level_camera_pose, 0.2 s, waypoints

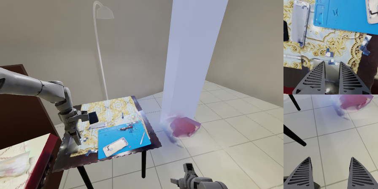R 259 861 373, 0 88 47, 100 1 -1, 119. L -402 618 494, 0 100 0, 42 0 -91, 44. Base. Camera 643, 0 49 87, 100 0 0
R565715343500588547600501499119 L400655373500600500542500409044 B500500500

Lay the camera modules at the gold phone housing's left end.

L399655373500600500543500409045
